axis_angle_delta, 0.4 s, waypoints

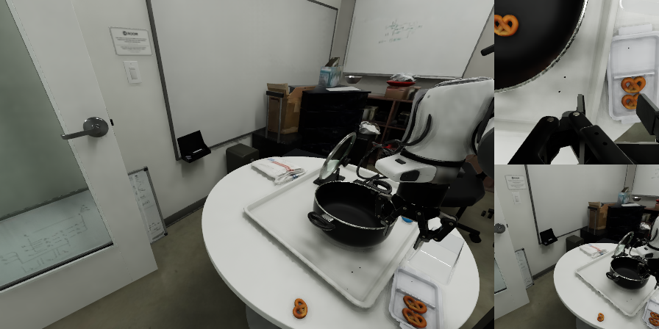R 465 29 150, -3 0 -100, -100 0 3, 57. Camera 476 533 532, 62 -63 -47, -71 -70 -1

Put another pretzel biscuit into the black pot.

position: -7.3 3.6 -8.1; rotation: -0.33 -0.85 -0.40 1.7; gripper: 5.7
